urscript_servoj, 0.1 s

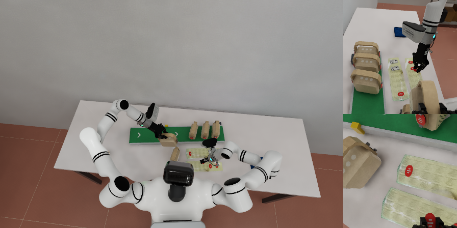R joints 33 71 -146 -106 63 51 38, 255 -179 85, 10 25 -96, 34 -92 -21, 17. L joints -62 -69 126 63 -127 -80 70, 344 64 320, -15 -64 -75, -99 13 8, 22. Camera -120 2 1398, 49 2 -87, 1 -100 -2
servoj([0.5678, 1.2471, -2.5443, -1.8471, 1.1067, 0.8865, 0.6650]) # right
rq_move(186) # right
servoj([-1.0812, -1.2037, 2.2007, 1.0966, -2.2180, -1.4040, 1.2260]) # left
rq_move(165) # left

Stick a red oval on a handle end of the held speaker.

servoj([0.4788, 1.1399, -2.5007, -1.8539, 1.2789, 0.7351, 0.3701]) # right
rq_move(214) # right
servoj([-1.1016, -1.2205, 2.1997, 1.0573, -2.2136, -1.4340, 1.2792]) # left
rq_move(255) # left
